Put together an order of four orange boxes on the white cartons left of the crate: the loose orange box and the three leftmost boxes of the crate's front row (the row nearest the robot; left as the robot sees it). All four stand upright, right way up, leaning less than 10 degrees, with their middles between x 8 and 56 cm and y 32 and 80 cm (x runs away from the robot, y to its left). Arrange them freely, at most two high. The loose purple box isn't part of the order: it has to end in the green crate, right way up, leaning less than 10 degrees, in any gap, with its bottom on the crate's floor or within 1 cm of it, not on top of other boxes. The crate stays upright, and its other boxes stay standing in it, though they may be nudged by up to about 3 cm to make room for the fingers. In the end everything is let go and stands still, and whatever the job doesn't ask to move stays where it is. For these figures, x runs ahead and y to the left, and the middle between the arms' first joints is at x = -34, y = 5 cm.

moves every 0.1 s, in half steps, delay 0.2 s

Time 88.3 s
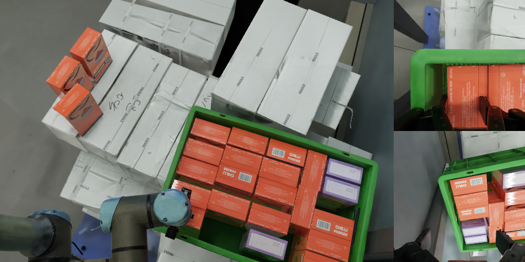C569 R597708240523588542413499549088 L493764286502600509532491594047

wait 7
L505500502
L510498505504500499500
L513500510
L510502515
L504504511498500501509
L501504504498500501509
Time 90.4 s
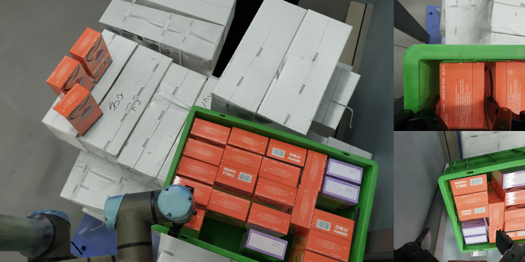C569 R597708240523588542413499549088 L494766287501600505533494594066

L500510500481500507500
L500510500485500506500
L501506502493500503500
L500504500
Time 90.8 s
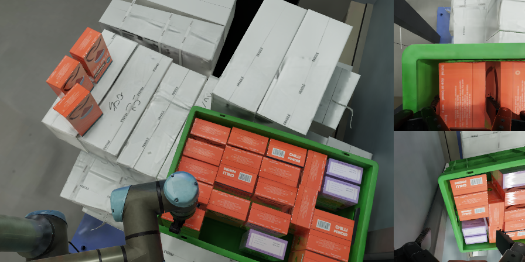C569 R597708240523588542413499549088 L494768287497600495532506594066

L498502501500500500465
L498502501500498500465
L500500500500498500465
L501500502500500500471
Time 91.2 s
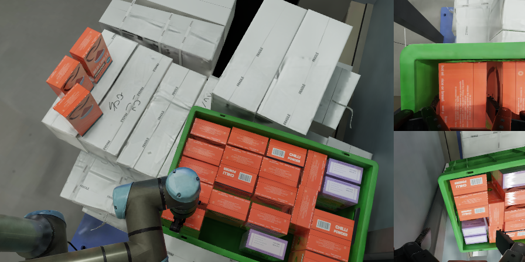C569 R597708240523588542413499549088 L494768287497600493533507594059

L500500500500500500471
L500500500500500500471
hold
hold
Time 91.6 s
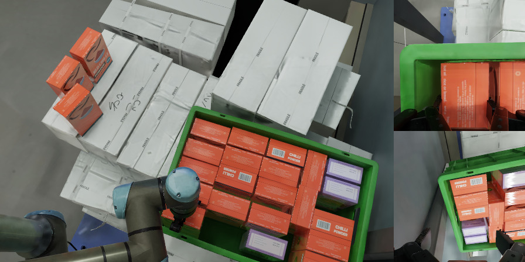C569 R597708240523588542413499549088 L494768287497600493532507594059

hold
L500484500
L500468500
L500424500
L502396499
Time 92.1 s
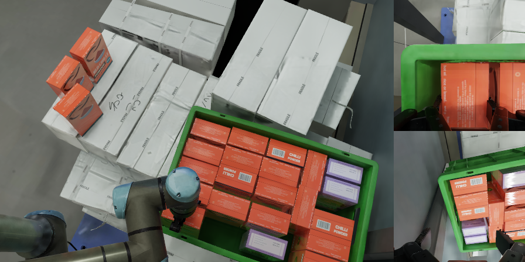C569 R597708240523588542413499549088 L494764287496600493532508594059

L503362501
L503354501
L503344501
L500346500
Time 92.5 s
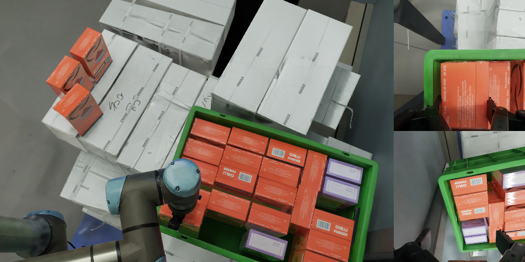C569 R597708240523588542413499549088 L494744287496600493532507594059

L495348509
L491350516
L464400561
L439448601502500499490
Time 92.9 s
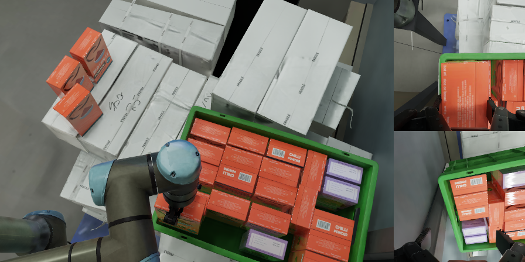C569 R597708240523588542413499549088 L493716288497600493532507594059

L419488633504500499490
L420490630506500498490
L420496630
L421498632504498499490
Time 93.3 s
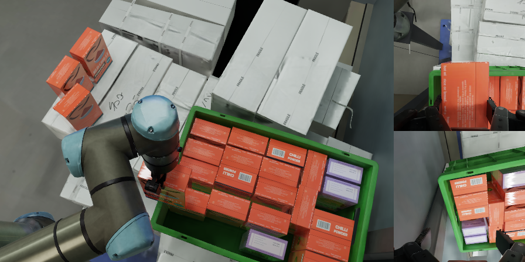C569 R597708240523588542413499549088 L481709309497600495532505595059

L423504631504498499490
L421506632506498498490
L426524624
L430536618504500499490
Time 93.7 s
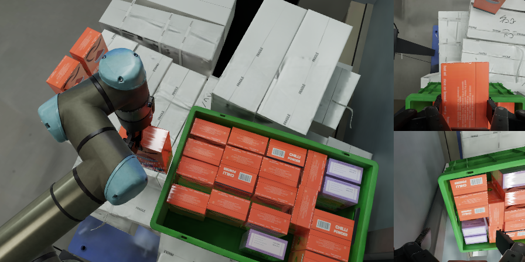C569 R597708240523588542413499549088 L466710332498600498531503595059

L449564584
L463580560
L483598528
L491600516502500499490
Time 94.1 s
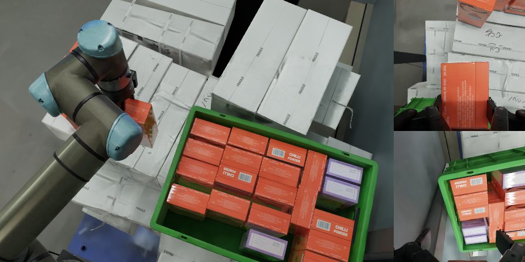C569 R597708240523588542413499549088 L456720349499600499531501595059

L497606503
L498604501
L498604501
L500604500
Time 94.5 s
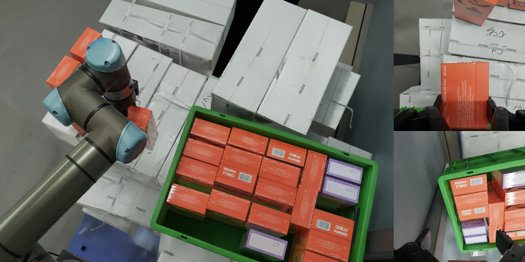C569 R597708240523588542413499549088 L455739351499600500531500595059

L500604500
L500604500
L500586500
L500570500
